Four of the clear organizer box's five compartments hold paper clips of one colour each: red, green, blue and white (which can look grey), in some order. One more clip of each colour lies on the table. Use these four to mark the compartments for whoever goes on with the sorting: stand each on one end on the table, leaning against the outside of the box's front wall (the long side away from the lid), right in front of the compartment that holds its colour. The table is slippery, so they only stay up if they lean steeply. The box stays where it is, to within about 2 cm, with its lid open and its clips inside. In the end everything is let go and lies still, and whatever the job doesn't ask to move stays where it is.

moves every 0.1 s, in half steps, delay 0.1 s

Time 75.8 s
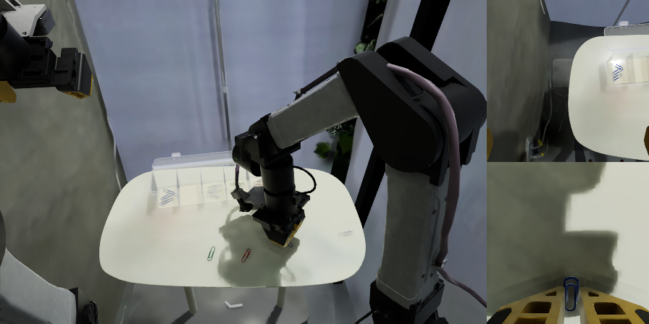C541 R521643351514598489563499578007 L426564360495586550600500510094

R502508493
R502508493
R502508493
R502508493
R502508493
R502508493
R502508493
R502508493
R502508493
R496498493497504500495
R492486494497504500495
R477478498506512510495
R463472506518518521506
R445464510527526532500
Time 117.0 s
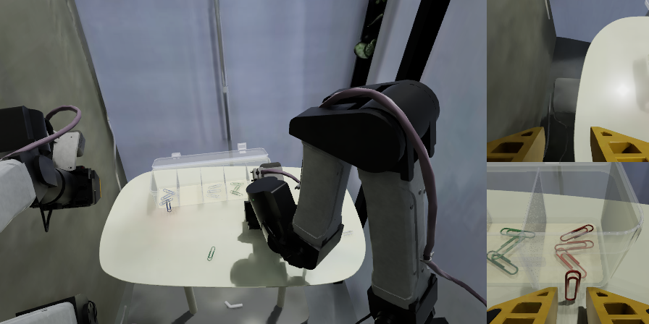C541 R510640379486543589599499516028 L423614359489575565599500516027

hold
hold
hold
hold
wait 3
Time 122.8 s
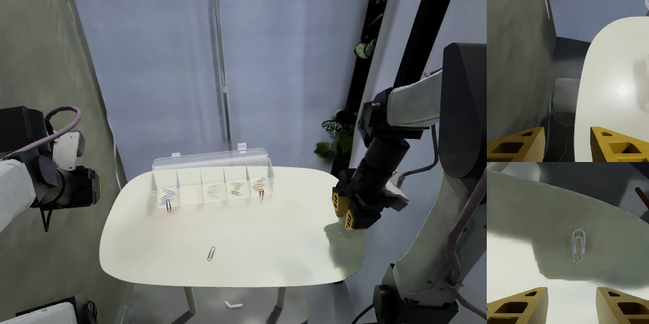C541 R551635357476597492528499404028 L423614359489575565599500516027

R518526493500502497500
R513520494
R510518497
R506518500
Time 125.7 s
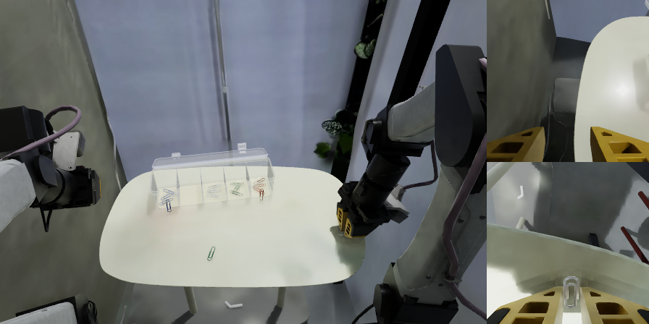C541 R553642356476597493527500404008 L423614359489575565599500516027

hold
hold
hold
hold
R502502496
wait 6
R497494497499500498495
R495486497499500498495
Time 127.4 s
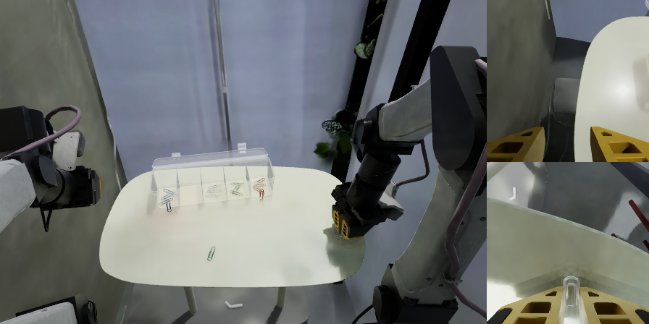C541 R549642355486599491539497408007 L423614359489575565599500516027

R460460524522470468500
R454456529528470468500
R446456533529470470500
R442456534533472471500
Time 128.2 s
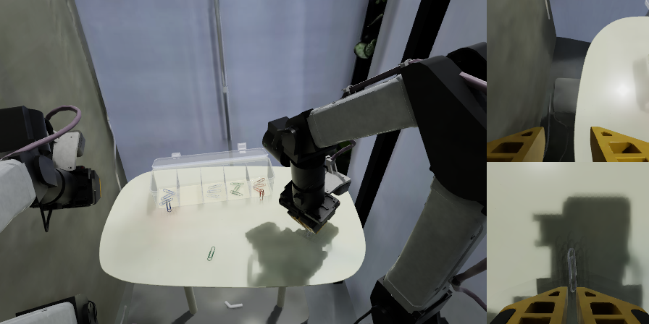C541 R530637357518598513574495433003 L423614359489575565599500516027

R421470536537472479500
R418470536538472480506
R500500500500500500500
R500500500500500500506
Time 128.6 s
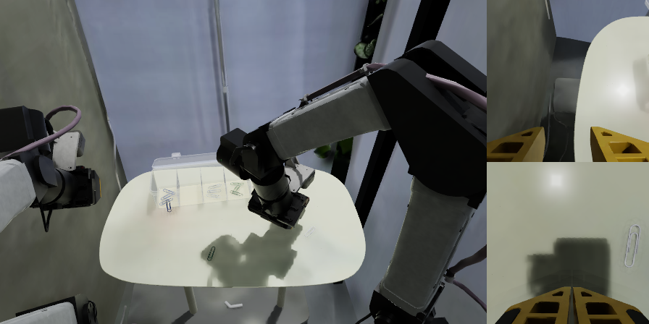C541 R520636359524593527584494445000 L423614359489575565599500516027

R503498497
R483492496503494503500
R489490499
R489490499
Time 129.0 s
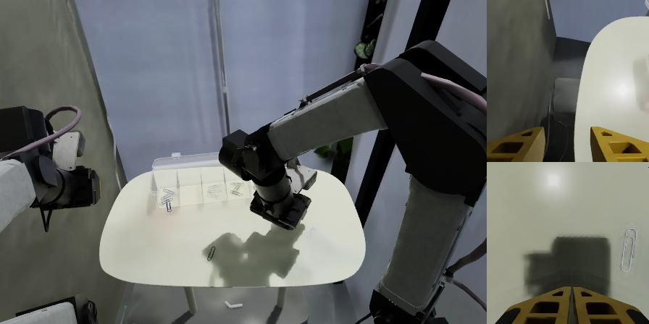C541 R522637359525593525582493443000 L423614359489575565599500516027

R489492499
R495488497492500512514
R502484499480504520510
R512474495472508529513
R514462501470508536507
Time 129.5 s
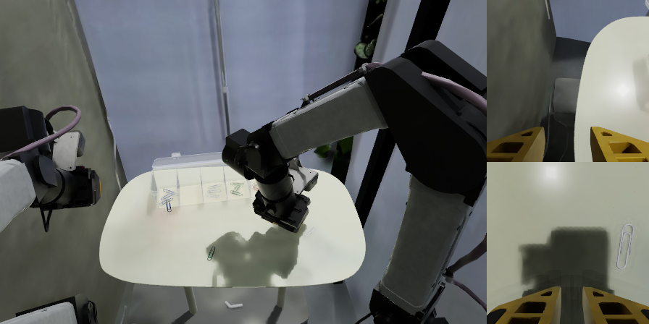C541 R525638357523596516581490442014 L423614359489575565599500516027

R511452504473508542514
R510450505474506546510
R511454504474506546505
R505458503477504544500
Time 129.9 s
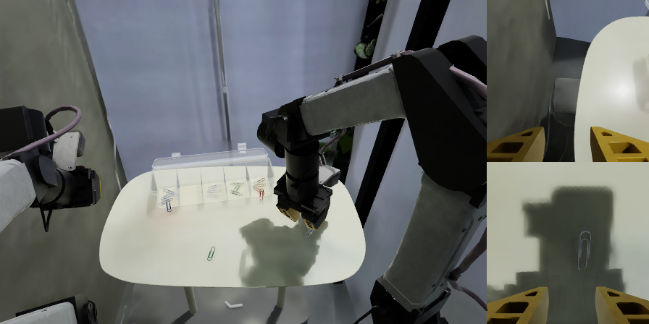C541 R532634356508600496577491437028 L423614359489575565599500516027

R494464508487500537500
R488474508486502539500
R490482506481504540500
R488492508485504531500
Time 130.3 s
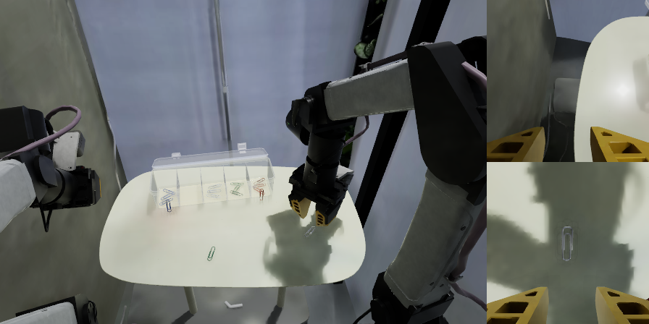C541 R534631356493599485576495435028 L423614359489575565599500516027

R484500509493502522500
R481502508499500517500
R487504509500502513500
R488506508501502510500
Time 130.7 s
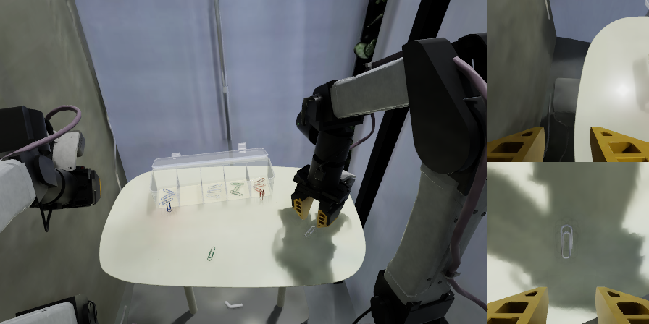C541 R533633356488598482576498436028 L423614359489575565599500516027

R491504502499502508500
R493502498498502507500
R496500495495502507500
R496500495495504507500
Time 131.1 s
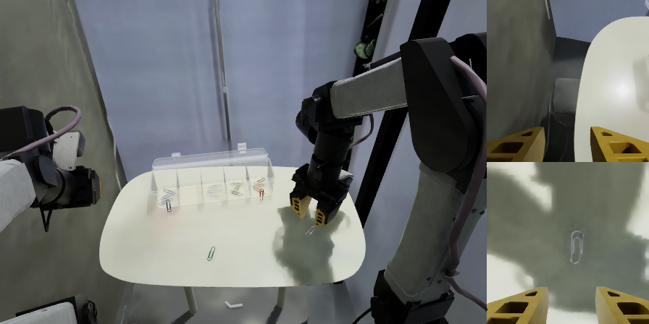C541 R533633357487598483577499436028 L423614359489575565599500516027

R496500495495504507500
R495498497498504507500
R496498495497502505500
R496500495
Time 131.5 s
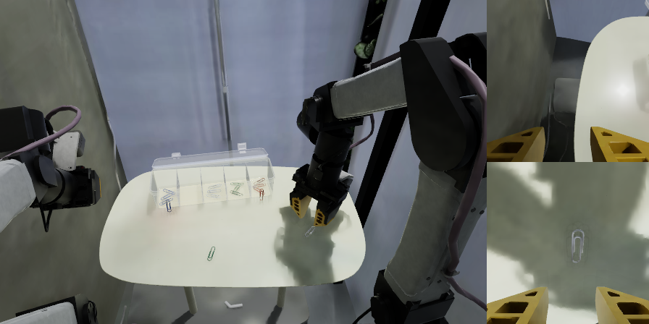C541 R532633357485597482576500435028 L423614359489575565599500516027

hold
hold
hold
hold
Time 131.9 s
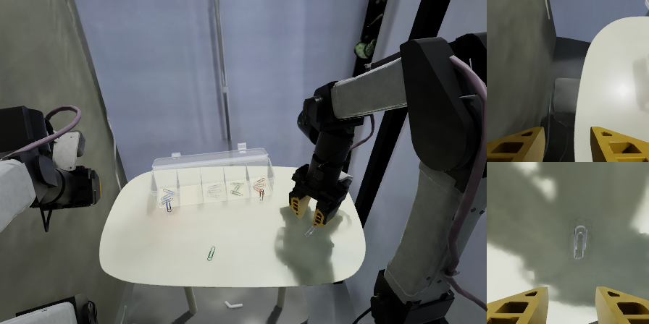C541 R532633357483597482576501435028 L423614359489575565599500516027

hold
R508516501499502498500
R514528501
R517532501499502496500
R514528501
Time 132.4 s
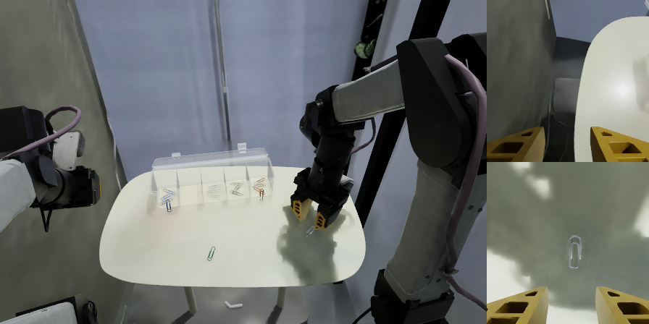C541 R533637356484597480575499434028 L423614359489575565599500516027

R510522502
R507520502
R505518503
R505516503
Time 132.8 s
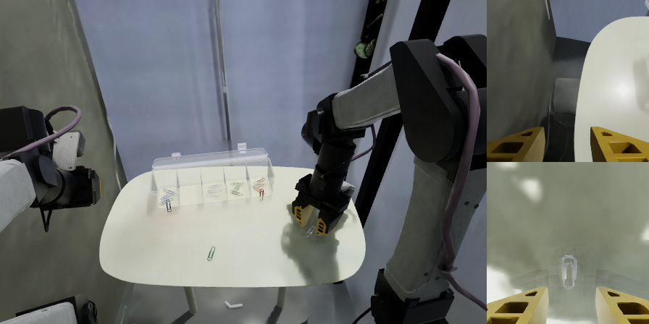C541 R534640356483597480575499434028 L423614359489575565599500516027

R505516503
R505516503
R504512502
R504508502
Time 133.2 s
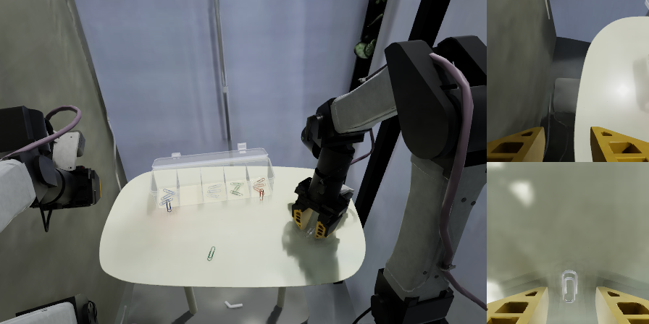C541 R534642356483597480575499434028 L423614359489575565599500516027

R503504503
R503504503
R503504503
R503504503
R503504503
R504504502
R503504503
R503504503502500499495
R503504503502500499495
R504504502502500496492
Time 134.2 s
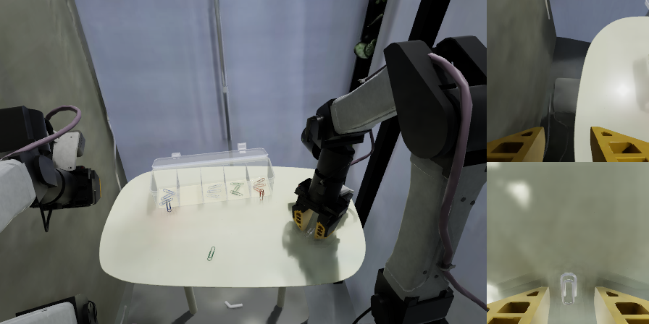C541 R534642356483597480575499433024 L423614359489575565599500516027

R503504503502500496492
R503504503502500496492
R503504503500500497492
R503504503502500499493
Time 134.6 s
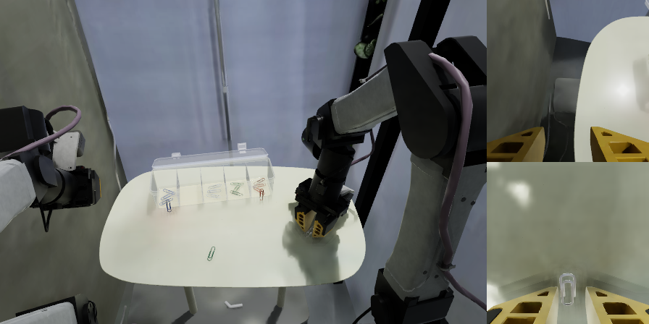C541 R534642356483597480575499433012 L423614359489575565599500516027

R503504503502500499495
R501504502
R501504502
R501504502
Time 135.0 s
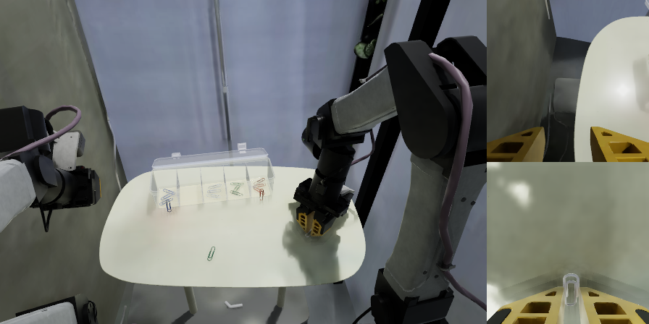C541 R534642356483597480575499433007 L423614359489575565599500516027

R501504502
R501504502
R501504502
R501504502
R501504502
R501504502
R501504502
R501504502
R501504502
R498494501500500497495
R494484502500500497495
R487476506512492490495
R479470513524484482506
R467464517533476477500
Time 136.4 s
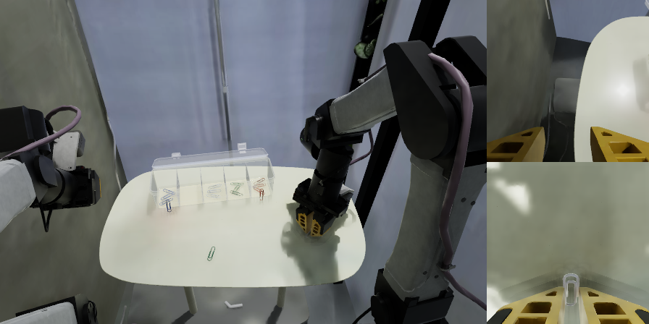C541 R533642356488598482578498437007 L423614359489575565599500516027

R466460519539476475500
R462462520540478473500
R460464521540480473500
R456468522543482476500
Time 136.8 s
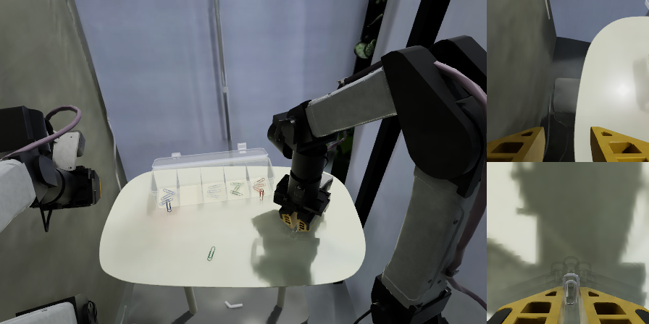C541 R525639357501600498587498451007 L423614359489575565599500516027

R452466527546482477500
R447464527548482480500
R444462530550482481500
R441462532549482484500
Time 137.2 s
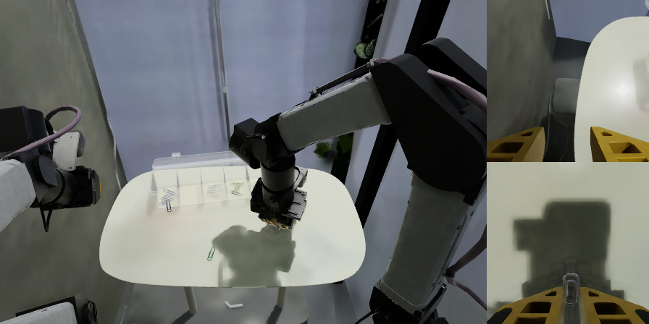C541 R515637358510598519593497464007 L423614359489575565599500516027

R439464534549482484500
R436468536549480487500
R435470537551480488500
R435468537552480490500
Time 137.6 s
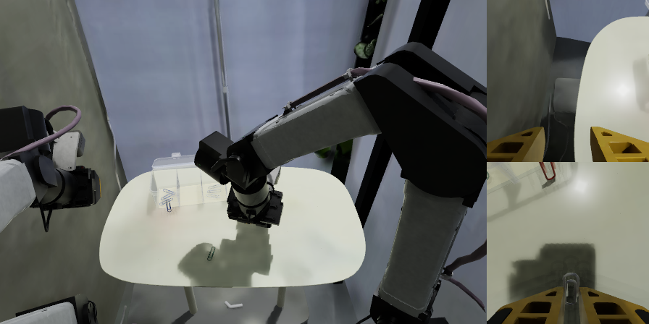C541 R505636361511590542597499477007 L423614359489575565599500516027

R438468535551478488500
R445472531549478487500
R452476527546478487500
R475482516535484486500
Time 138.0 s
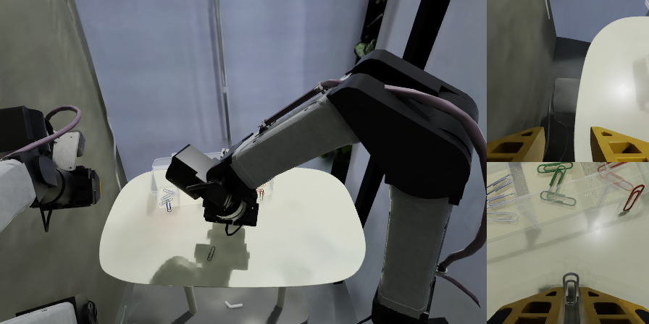C541 R493634366504577564599504489007 L423614359489575565599500516027

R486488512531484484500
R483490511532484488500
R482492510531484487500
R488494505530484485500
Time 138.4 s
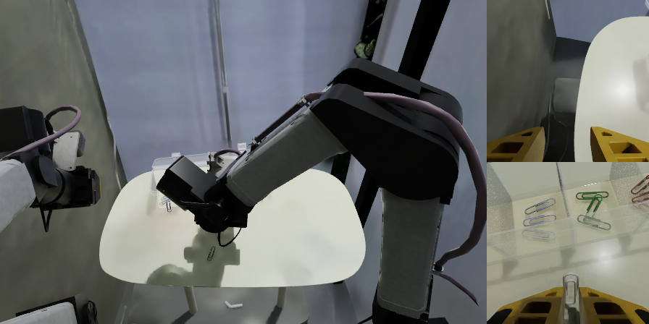C541 R488634368499566575600504498007 L423614359489575565599500516027

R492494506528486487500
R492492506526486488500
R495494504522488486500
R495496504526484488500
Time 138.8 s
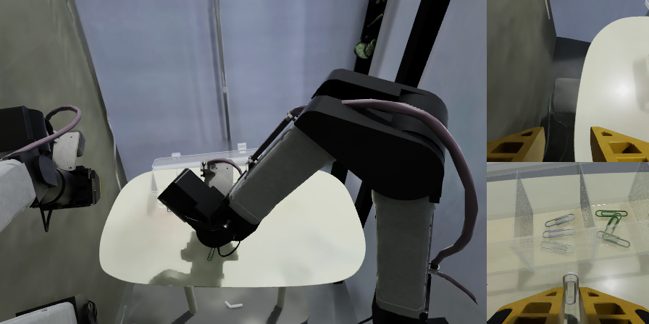C541 R486634370493555583600504506007 L423614359489575565599500516027

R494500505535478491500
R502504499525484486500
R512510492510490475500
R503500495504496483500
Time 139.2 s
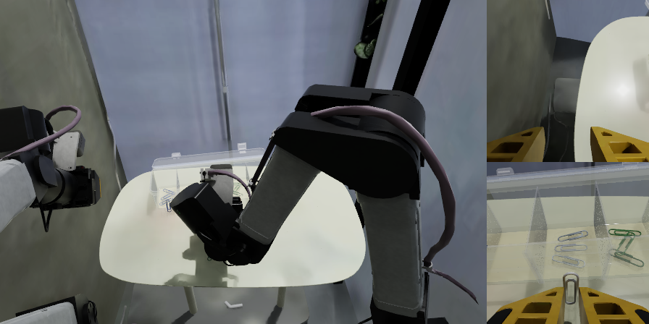C541 R486635371487544589599501514007 L423614359489575565599500516027

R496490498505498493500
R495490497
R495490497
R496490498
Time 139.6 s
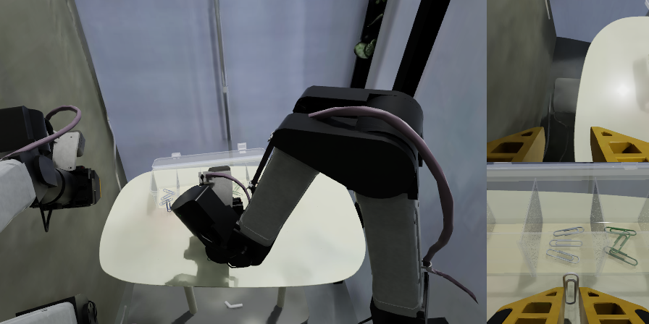C541 R485635371487543589599498515007 L423614359489575565599500516027

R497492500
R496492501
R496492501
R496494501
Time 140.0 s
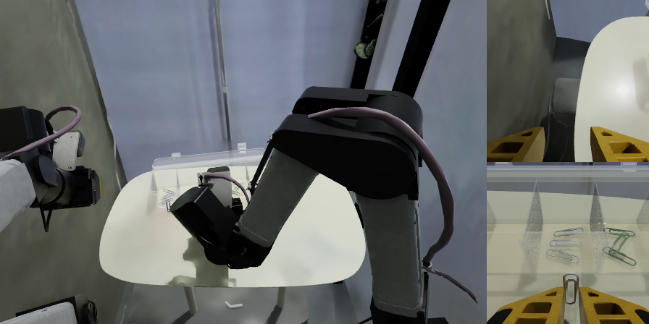C541 R486635370488543590599497515007 L423614359489575565599500516027

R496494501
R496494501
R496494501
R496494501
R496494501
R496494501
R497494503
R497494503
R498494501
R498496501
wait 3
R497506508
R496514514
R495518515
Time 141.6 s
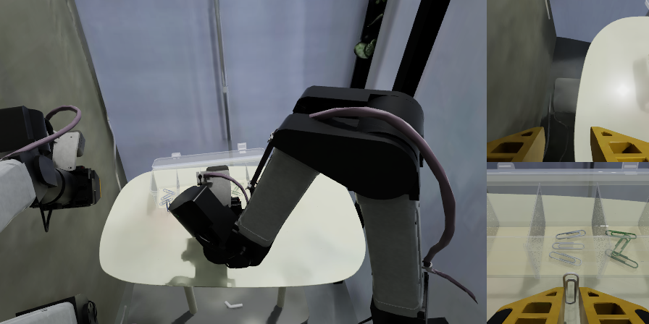C541 R484633371486541590599500515007 L423614359489575565599500516027

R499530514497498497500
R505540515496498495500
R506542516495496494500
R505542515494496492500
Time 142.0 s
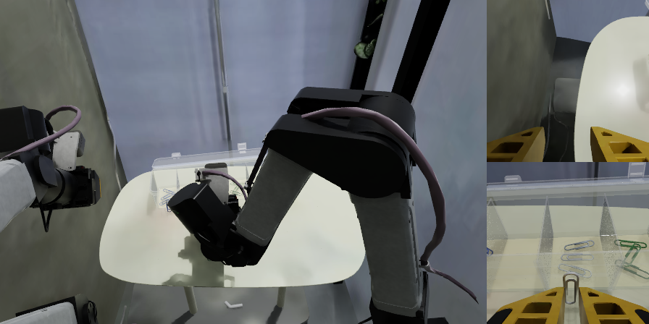C541 R483633373485539591599503515007 L423614359489575565599500516027

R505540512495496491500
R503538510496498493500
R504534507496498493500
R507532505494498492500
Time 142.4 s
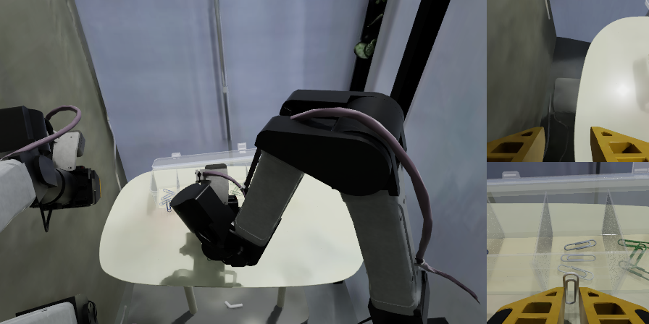C541 R482635374485540591599502516007 L423614359489575565599500516027

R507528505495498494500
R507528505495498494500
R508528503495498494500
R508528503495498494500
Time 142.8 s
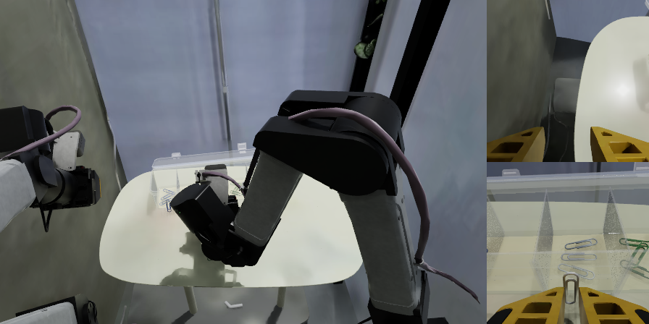C541 R483636375485540590599502516007 L423614359489575565599500516027

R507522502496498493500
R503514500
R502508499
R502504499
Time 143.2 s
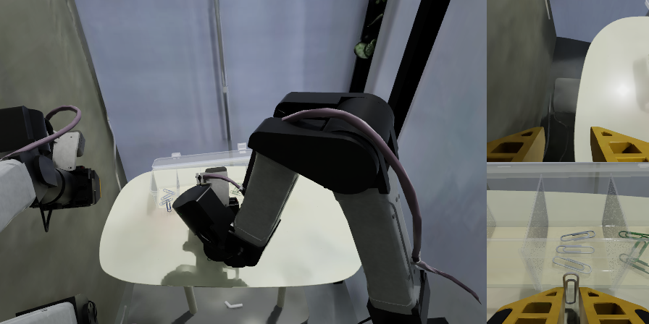C541 R483639375485542589599499517007 L423614359489575565599500516027

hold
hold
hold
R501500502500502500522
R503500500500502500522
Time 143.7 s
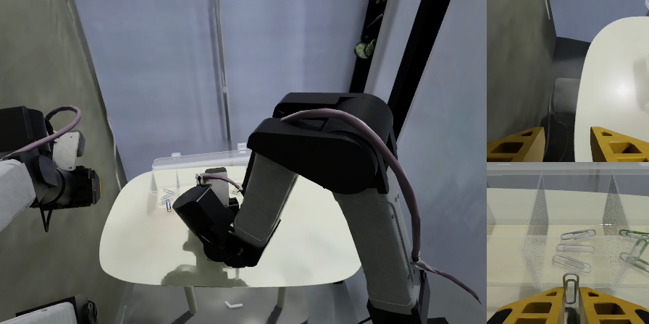C541 R483639375485542589599499517016 L423614359489575565599500516027

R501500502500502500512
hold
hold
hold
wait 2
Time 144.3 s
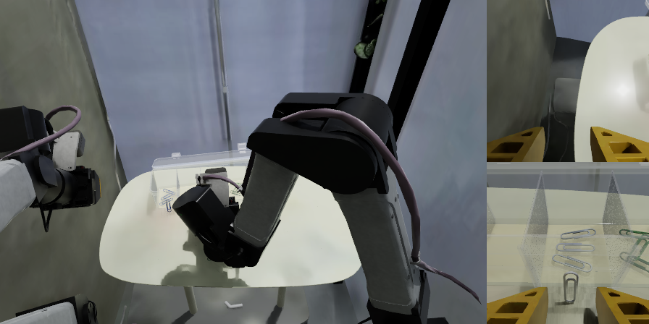C541 R483639375485542589599499517028 L423614359489575565599500516027

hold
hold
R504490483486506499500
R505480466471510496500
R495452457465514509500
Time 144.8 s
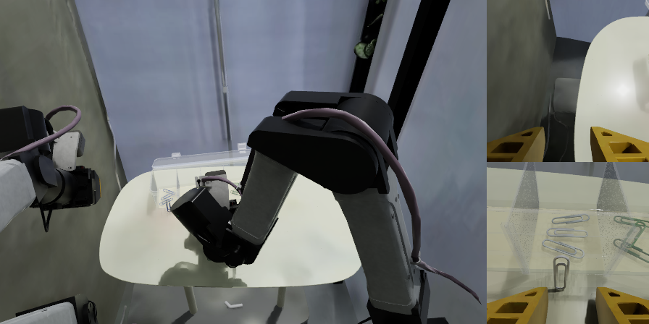C541 R487641373494553585598489514028 L423614359489575565599500516027

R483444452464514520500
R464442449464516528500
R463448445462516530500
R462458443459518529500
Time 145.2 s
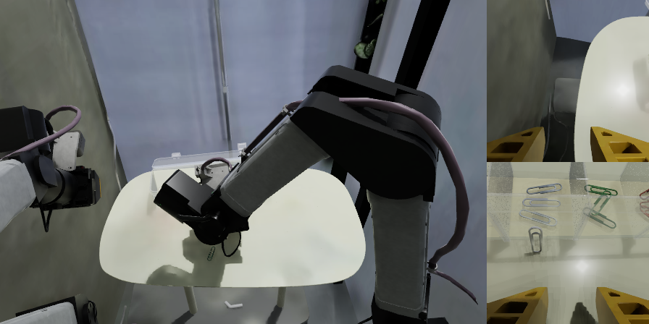C541 R489636365505570571599487507028 L423614359489575565599500516027

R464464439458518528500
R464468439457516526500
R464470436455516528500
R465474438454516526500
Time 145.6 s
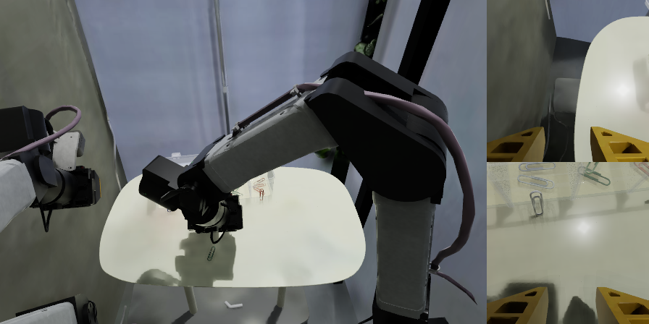C541 R488633357509585552599490498028 L423614359489575565599500516027

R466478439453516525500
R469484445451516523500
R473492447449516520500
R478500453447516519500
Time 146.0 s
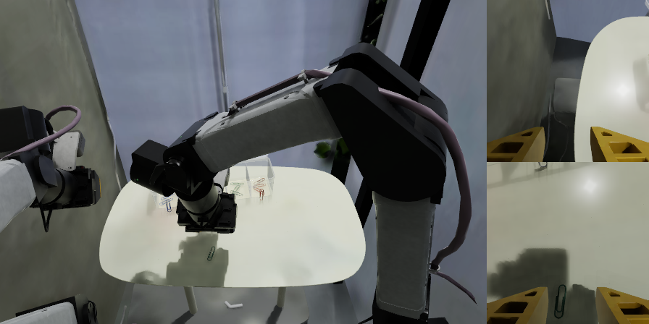C541 R486629350507595531600496491028 L423614359489575565599500516027

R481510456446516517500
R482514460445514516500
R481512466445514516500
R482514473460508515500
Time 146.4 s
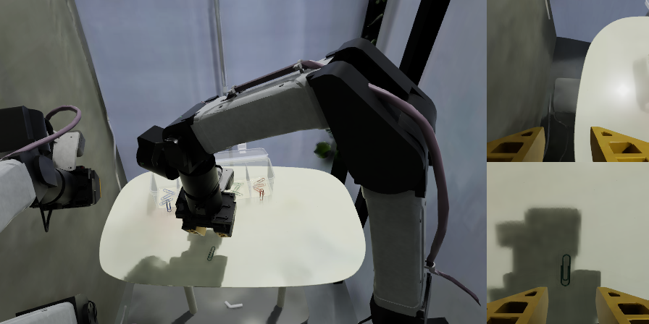C541 R485631346504600505598497482028 L423614359489575565599500516027

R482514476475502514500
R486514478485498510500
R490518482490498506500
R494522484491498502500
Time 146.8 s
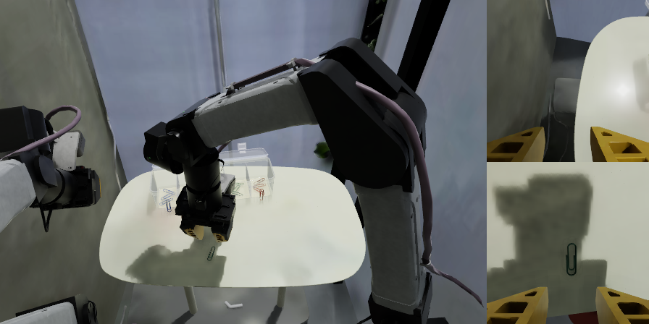C541 R483633345500600498598500479028 L423614359489575565599500516027

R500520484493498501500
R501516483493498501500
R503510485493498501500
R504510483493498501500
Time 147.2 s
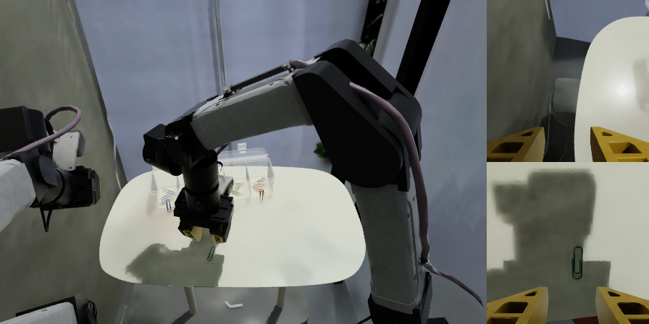C541 R483634345500600497598500479028 L423614359489575565599500516027

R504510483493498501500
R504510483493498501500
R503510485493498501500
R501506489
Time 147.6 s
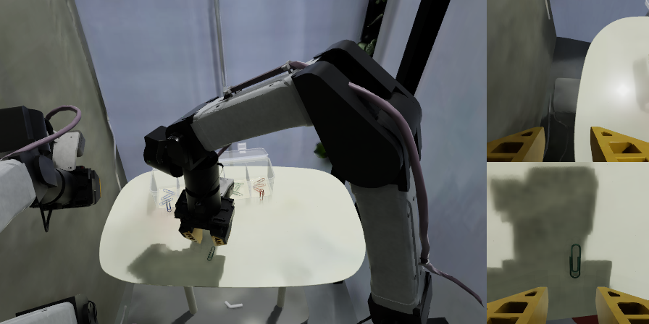C541 R483635344500600495598499479028 L423614359489575565599500516027

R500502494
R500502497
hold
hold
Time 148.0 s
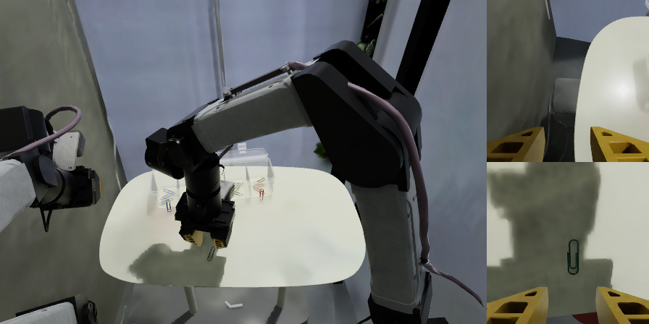C541 R483635343499600494598499480028 L423614359489575565599500516027

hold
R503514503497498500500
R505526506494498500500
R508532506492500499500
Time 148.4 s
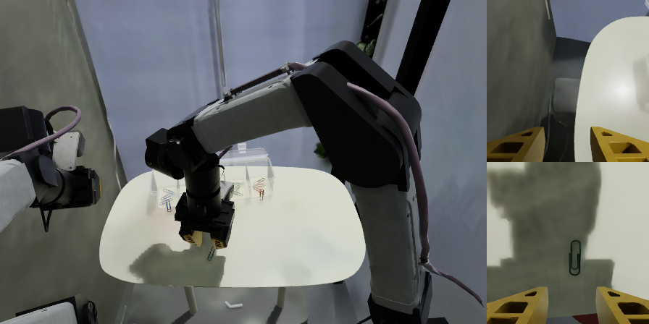C541 R483636344499600493598500481028 L423614359489575565599500516027

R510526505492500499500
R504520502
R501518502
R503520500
